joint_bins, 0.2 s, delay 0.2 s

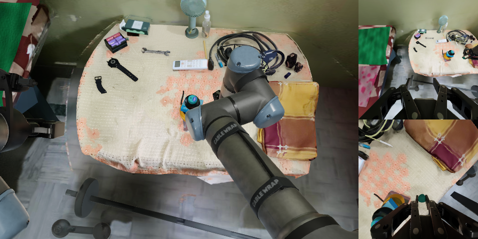R joints -64 -109 -98 -63 90 76, 587 -106 118, 0 0 -100, -76 -65 0, 24. L joints -44 -54 -109 -85 71 43, 376 322 420, 48 2 -88, 0 -100 -2, 68. Camera 149 11 948, 45 4 -89, 9 -100 0

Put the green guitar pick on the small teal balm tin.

133 119 147 118 128 100 0 128 128 128 128 128 128 197
